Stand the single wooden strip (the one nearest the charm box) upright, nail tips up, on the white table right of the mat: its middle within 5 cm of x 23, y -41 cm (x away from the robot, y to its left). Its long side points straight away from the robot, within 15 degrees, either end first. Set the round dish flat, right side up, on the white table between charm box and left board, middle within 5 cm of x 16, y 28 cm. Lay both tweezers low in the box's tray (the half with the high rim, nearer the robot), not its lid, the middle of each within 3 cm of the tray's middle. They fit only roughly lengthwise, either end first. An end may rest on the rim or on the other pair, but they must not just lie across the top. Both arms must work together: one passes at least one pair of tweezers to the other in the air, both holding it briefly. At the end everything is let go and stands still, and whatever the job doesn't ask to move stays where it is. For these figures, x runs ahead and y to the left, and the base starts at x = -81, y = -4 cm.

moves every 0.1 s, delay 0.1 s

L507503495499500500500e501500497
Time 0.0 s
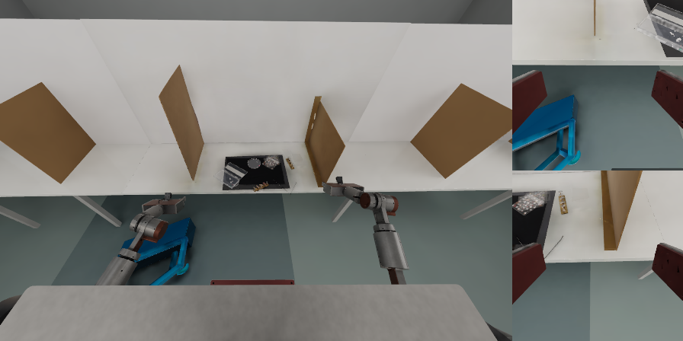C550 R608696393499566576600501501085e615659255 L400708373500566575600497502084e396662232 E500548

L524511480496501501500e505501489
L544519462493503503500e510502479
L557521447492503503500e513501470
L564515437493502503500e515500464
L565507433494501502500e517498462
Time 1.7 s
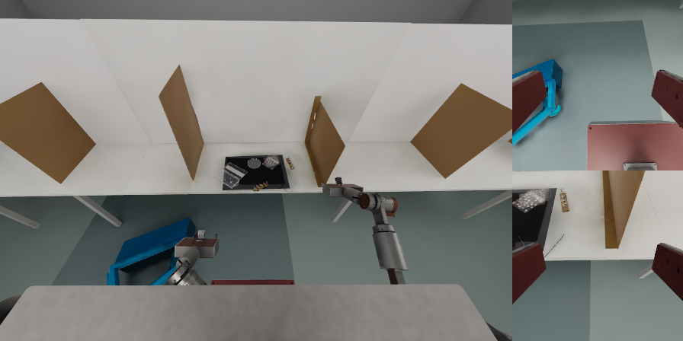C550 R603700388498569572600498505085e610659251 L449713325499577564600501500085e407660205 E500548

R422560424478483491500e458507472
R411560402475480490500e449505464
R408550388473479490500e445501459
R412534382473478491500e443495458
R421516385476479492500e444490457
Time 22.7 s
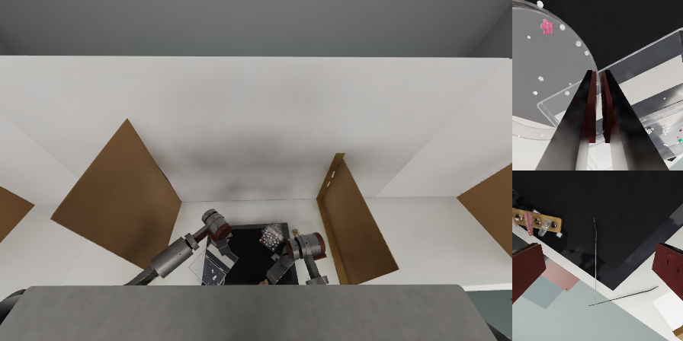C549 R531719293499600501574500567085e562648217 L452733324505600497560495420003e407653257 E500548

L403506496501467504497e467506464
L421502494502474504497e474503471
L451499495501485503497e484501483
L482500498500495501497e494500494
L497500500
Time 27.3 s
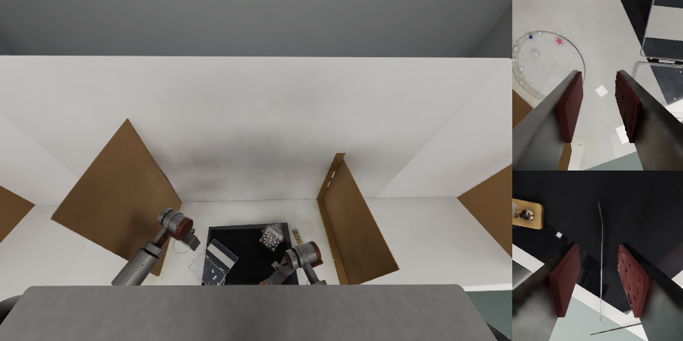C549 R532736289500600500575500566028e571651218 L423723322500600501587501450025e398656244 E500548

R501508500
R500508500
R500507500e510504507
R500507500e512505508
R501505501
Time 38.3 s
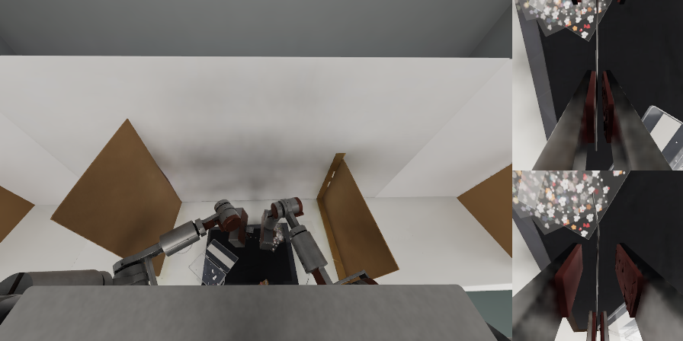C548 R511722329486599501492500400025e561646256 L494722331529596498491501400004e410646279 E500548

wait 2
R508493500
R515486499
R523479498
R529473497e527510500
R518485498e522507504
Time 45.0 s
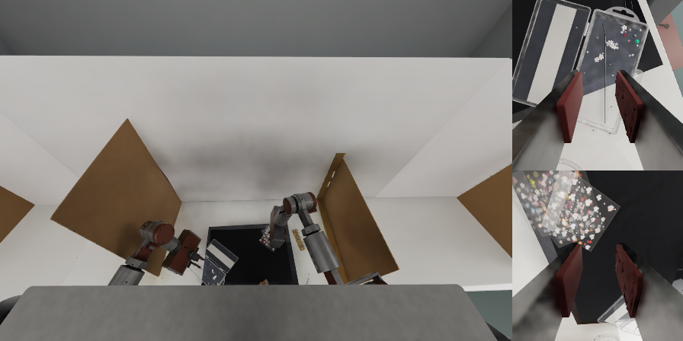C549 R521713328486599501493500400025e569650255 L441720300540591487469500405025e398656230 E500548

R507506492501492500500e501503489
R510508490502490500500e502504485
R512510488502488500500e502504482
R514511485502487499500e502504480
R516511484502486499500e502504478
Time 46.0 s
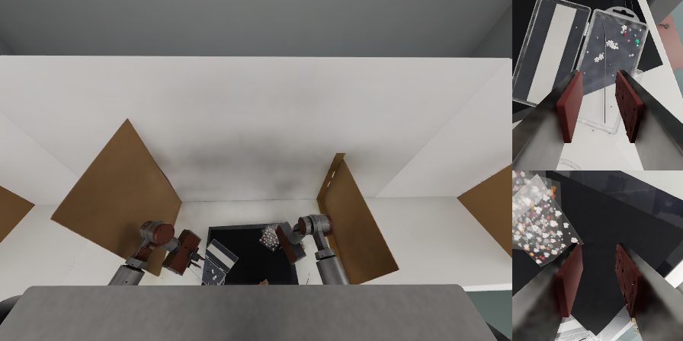C549 R538723313488599502547507412025e571652233 L441720300540591487469500405025e398656230 E500548

R527512476502483497500e503500472
R527511475501483496500e503499473
R528510475501483496500e503498474
R527509476501484497500e503497475
R526508477500485496500e503497477
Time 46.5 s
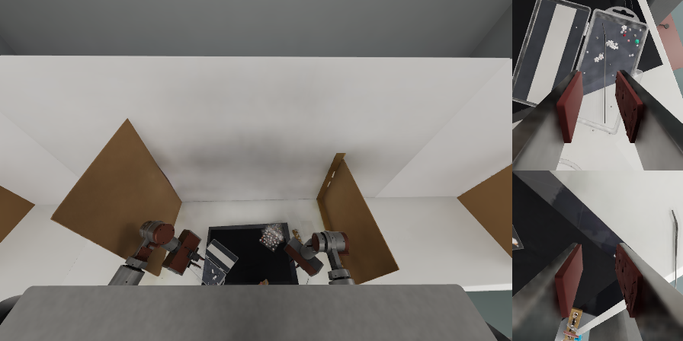C549 R552728300493600502575506434025e573651219 L441720300540591487469500405025e398656230 E500548

R525507479499486496500e503497480
R523505480499487497500e502497481
R519504483500489497500e502496483
R516503486500492498500e502497486
R512502490500494498500e501498490
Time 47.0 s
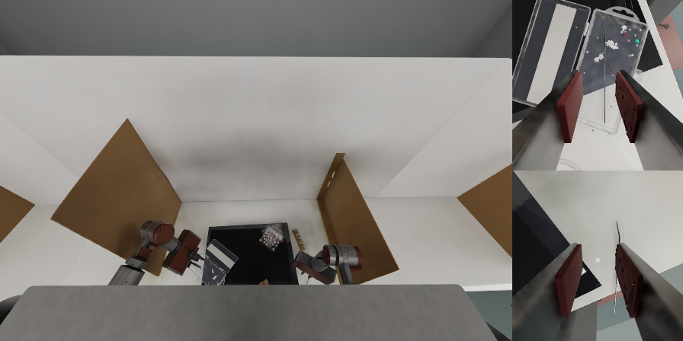C549 R562731292499600501587502452025e574650210 L441720300540591487469500405025e398656230 E500548

R507502494500497499500e501499495
R502501497e500500498
hold
hold
hold
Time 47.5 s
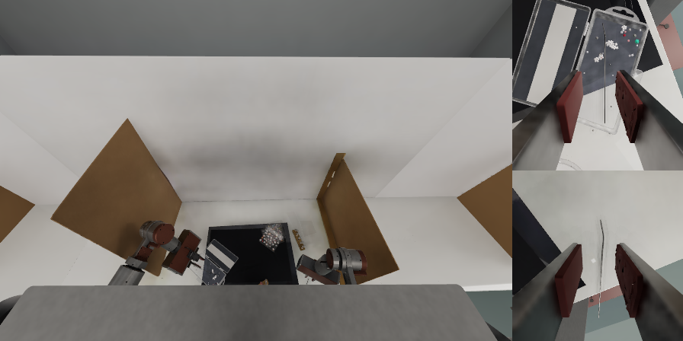C549 R565731289500600501589500455025e575649208 L441720300540591487469500405025e398656230 E500548

hold
R500503498
R500507496
R500505497
R499505497499501499500e512503500
R499507495e514504499
R501505497
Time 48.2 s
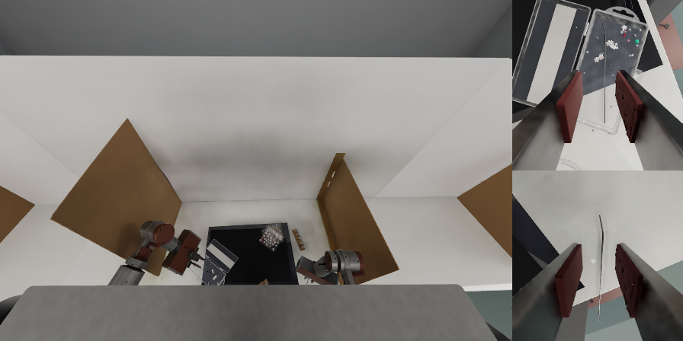C549 R565734288501600500589499455025e577650207 L441720300540591487469500405025e398656230 E500548

R500505497500501500500
R499507496
R500505496
R500505498e510502500
R500508500e511503502
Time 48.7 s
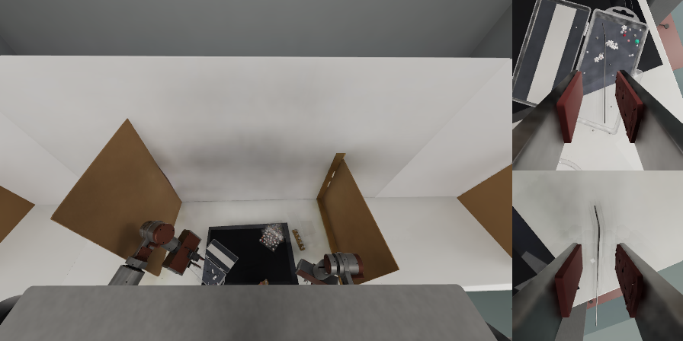C549 R565737286501600500589499454025e579650206 L441720300540591487469500405025e398656230 E500548

R501509500
R500508500
R500505500
R500503500
hold
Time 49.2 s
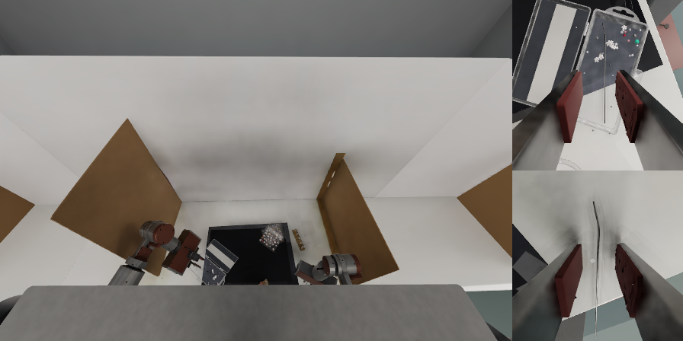C549 R565741286501600500589499454025e581651207 L441720300540591487469500405025e398656230 E500548

R500501500e507502501
R500502500e507502501
R501502500
R500502500
R500502500
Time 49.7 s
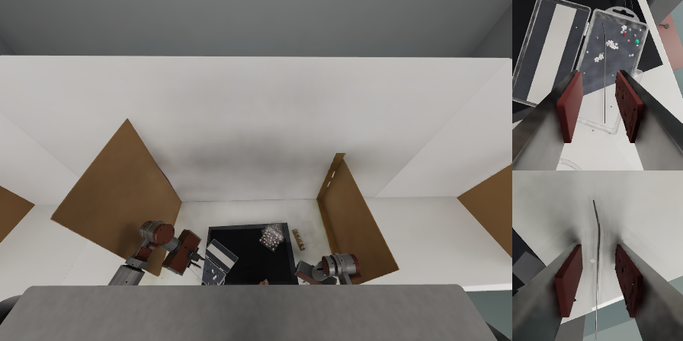C549 R565741286501600500589499454025e583651207 L441720300540591487469500405025e398656230 E500548

R500502500
hold
R500501500
R500502500
R500500500
hold
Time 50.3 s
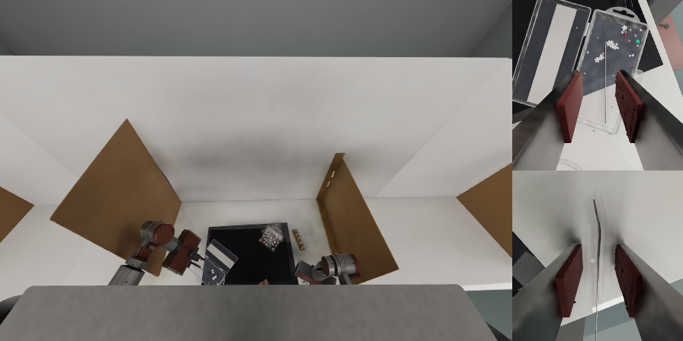C549 R565742286501600500589500454025e583651208 L441720301540591487468500405025e398656230 E500548

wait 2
R500500500
R500499500
R500499500500500500475
R500500500500500500475
R500500500500500500494
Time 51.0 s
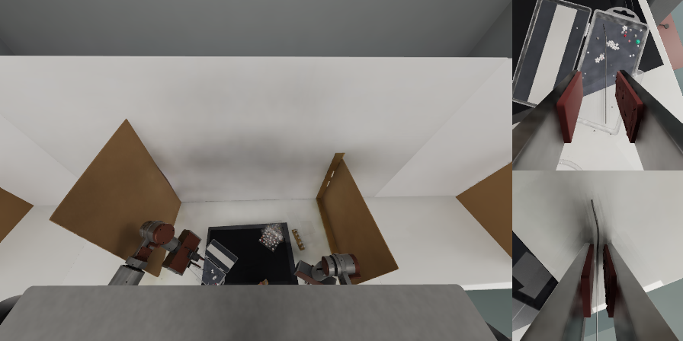C549 R564742286501600500589500454006e583651208 L441720300540591487469500405025e398656230 E500548

R500500500500500500495
R500500500500500500495
R500491500
R500482500
R491468505
R483456510
R488473507
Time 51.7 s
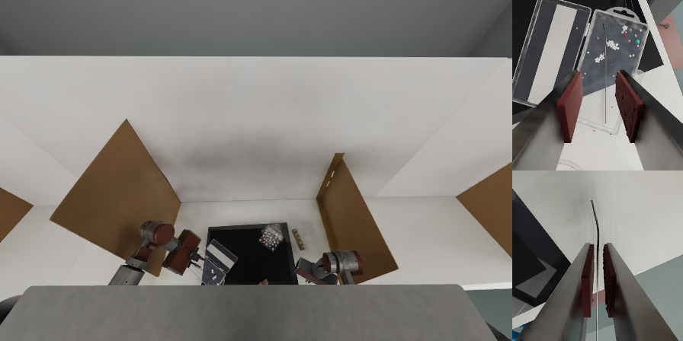C549 R561728288501600500589499454006e581651208 L441720300540591487469500405025e398656230 E500548

R496494502e502501503
Re505502502
hold
hold
hold
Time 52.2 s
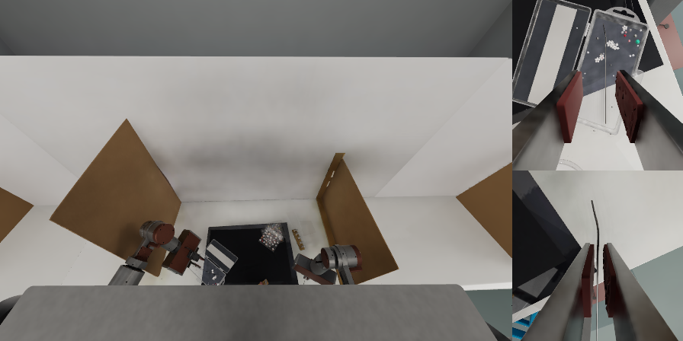C549 R560727289501600501589500454006e580651209 L441720300540591487469500405025e399656232 E500548

L505500504500499501500e503500503
L520501515499496502500e511501515
L539500529499493503500e520500530
L553497540500492504500e528498540
L559493545501492505500e532494547
L559488546502491506500e533491547
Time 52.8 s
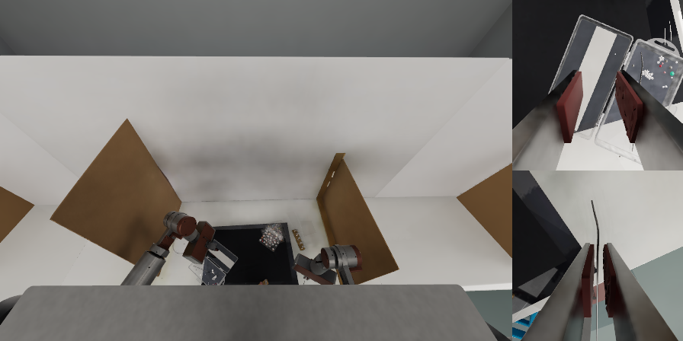C549 R560727289501600501589500454006e580651209 L462720316535593490482497402025e409655245 E500548

L553484543504492506500e530488543
L543484534504495505500e524489534
L526489521503497503500e515492521
L509496509e505497507
hold
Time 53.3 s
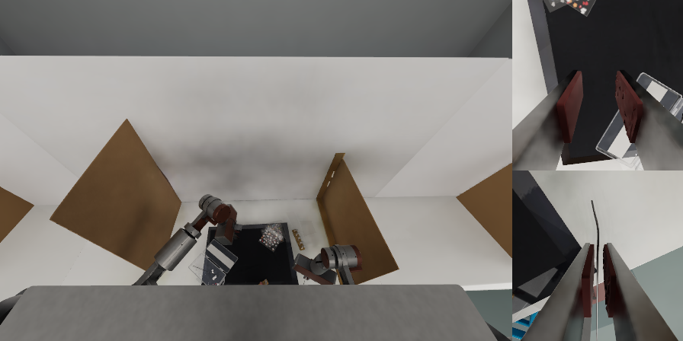C549 R560727289501600501589500454006e580651209 L481714331529596498492501400025e420651261 E500548

hold
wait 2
R499501501e500501502
R494501504500502501495e499501505
R488502509500506502495e497502510
R481503513500508502495e495502514
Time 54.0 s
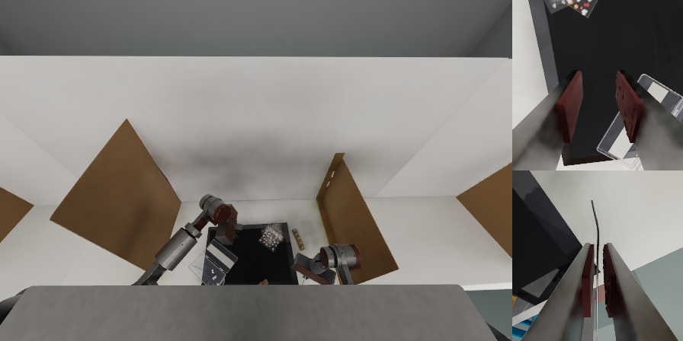C549 R558727290500600500586500450006e579652212 L481714331529596498492501400025e420651261 E500548

R476502516500510503495e493503518
R472502519500512504495e493503521
R468502522500513504495e492502524
R465501524500514504495e491502527
R463500525499516504495e490501529
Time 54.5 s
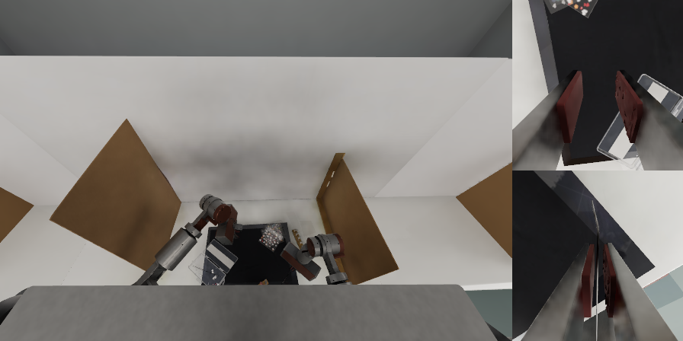C549 R542729300493600500571505430006e575653223 L481714331529596498492501400025e420651261 E500548

R462499525499517503495e489500531
R462497526499517503495e489499532
R463496526498517503495e489497533
R463495524498517503495e489496533
R465494524498517502495e489495532
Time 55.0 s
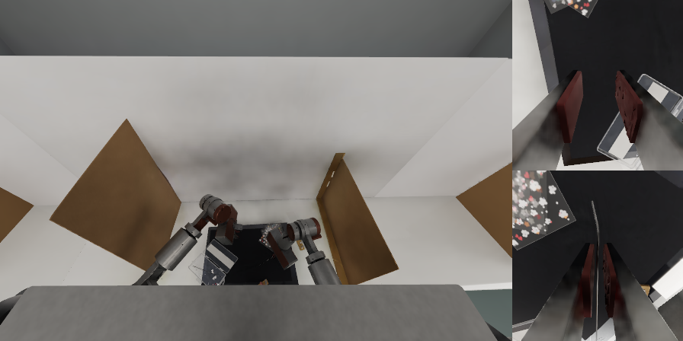C549 R522728313487599500542506409006e570652240 L481714331529596498492501400025e420651261 E500548

R468494523498517501495e489493531
R470493522499516501495e490493529
R473494519498515501495e491492527
R477494517498514500495e491491526
R480494516499513500495e492491523
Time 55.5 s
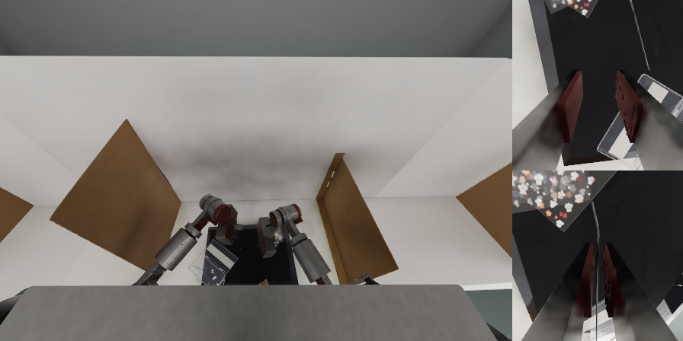C548 R507725323486599500511502401006e564648255 L481714331529596498492501400025e420651261 E500548

R483494515499512500495e493492520
R487495512499510499495e493492518
R490496510499508499495e495494514
R493498507499506500495e497495510
R496499504500503500495e498498504
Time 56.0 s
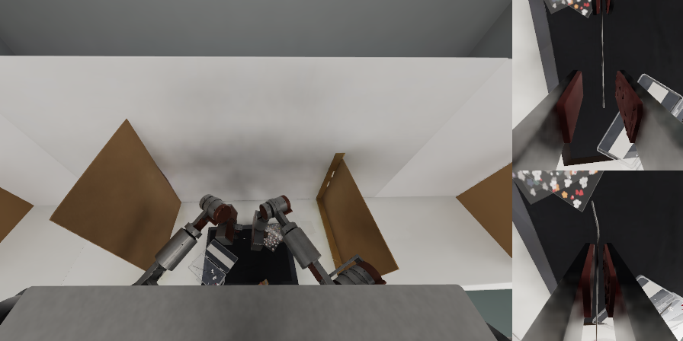C548 R501723329487599501493500400006e561645263 L481714331529596498492501400025e420651261 E500548

R498499501e499499501
hold
hold
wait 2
L503507500e495500503
L505522500e485500509
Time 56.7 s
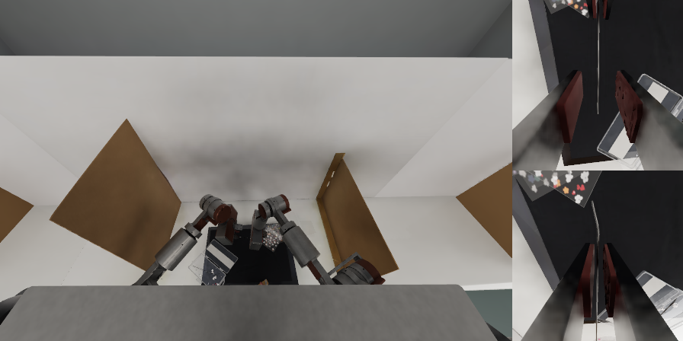C548 R500722329487599501492500400006e561644264 L482715330529596498492501400025e419651262 E500548

L504525498e484500509
L500512499e492500504
L499503500
hold
hold
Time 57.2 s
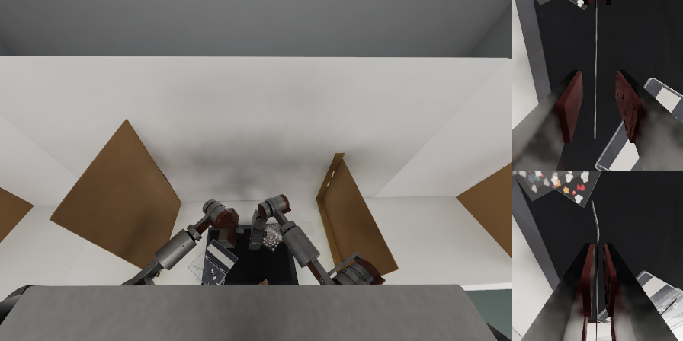C548 R500722329487599501492500400006e561644264 L483722330529596498492501400025e415651264 E500548

hold
L500500500500500500475
L500500500500500500475
L500500500500500500493
hold
hold
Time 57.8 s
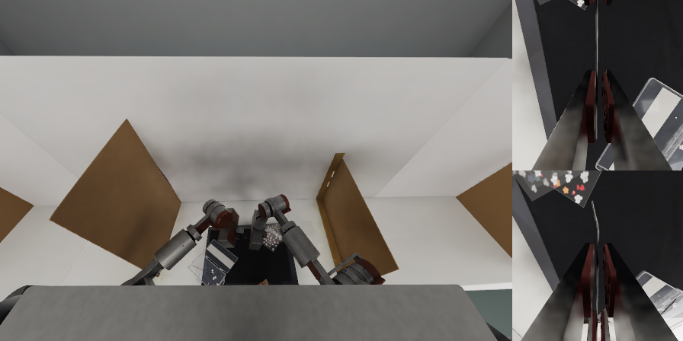C548 R500722329487599501492500400006e561644264 L483722330529596498492501400004e415651264 E500548

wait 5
R500500501500500500520
R500500500500500500520
R500500500500500500508
hold
hold
hold
R508493499
R515486499
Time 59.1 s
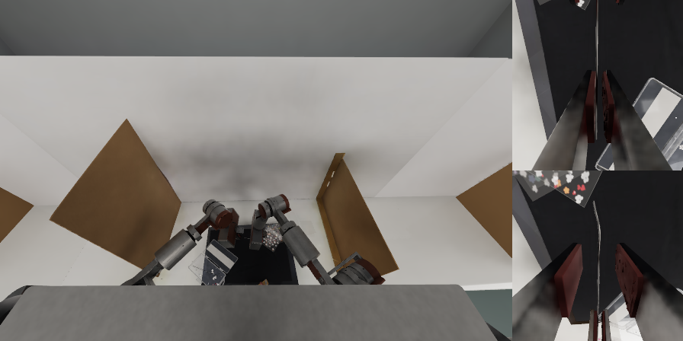C548 R500721330486599502492501400025e563645264 L483722330529596498492501400004e415651264 E500548

R523480498500500500525
R529474497500500500525e527510500
R518485498500500500508e520506504
R506498501
hold
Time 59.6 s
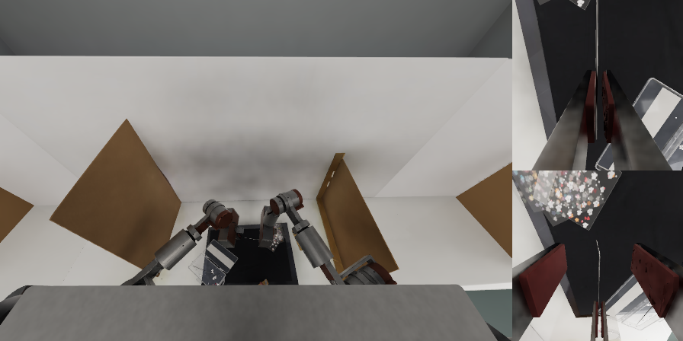C548 R510712329487599501492500400050e570648263 L483722330529596498492501400004e415651264 E500548

hold
L497500498500501499496e498501499
L490501492499503499496e495503492
L479504484497506498496e492505485
L470505477497508497496e488508477
L463504472497509496496e485509471
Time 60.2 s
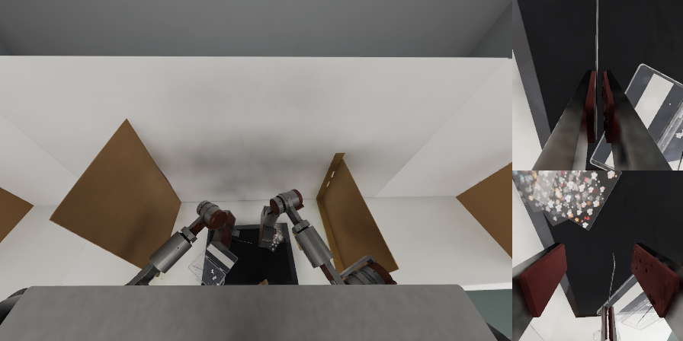C548 R510712329486599501492500400050e570648263 L474723324532595493483499402004e411653258 E500548

L457503468497510495496e483508467
L454502466498510495496e482507465
L455501466499510496496e483505465
L458500468500509496496e484503468
L463498472501508497496e486502472
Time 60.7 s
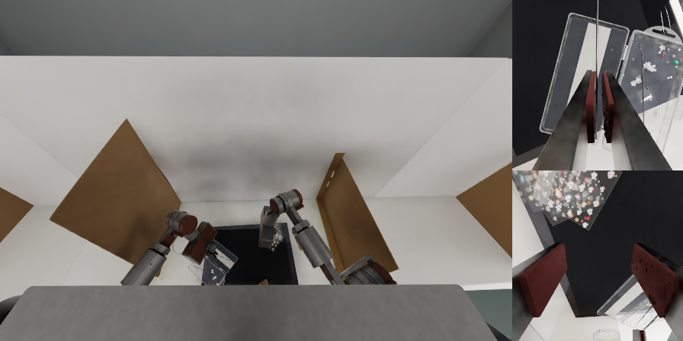C549 R510712329486599501492500400050e570648263 L451723307538591484463499407004e403656242 E500548

L471498478500506498496e490501479
L484499487500504499496e495500488
L494499495e498500495
hold
hold
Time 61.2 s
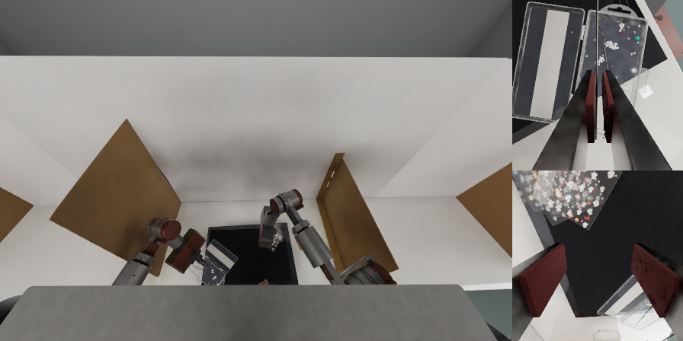C549 R510712329486599501492500400050e570648263 L443722301538591482457500410004e400657235 E500548

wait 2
L498505501
L496510502
L496511502
L495511502
L495511502
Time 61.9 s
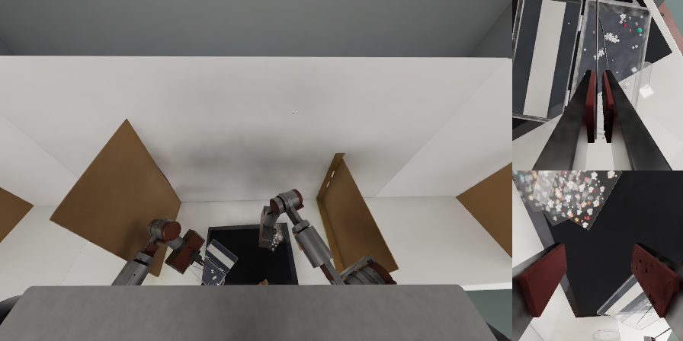C549 R510712329486599501492500400050e570648263 L441727301538591482457501410004e398656235 E500548

L495511502e490500504
L497510502e490500503
L498510502
L500511501
L500511500
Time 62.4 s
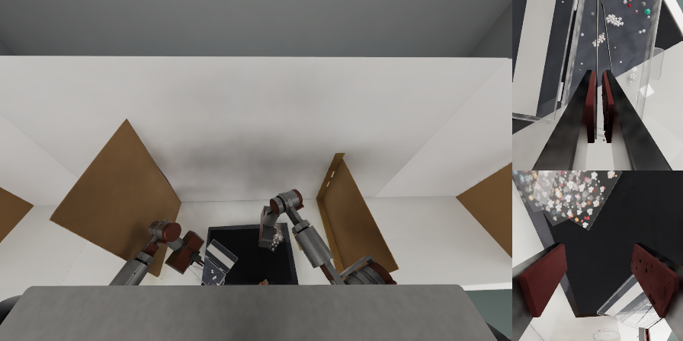C549 R510712329486599501492500400050e570648263 L440733302538591482457501410004e396656236 E500548

L500511500
L500512500
L500510500
L501507500
L501505500
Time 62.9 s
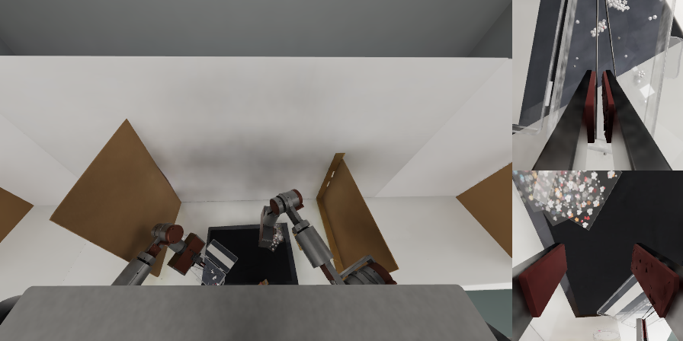C549 R510712329486599501492500400050e570648263 L439738302538591482457501410004e396656237 E500548

L500504501
L500502501500499499514
L500500500500499499508
hold
hold
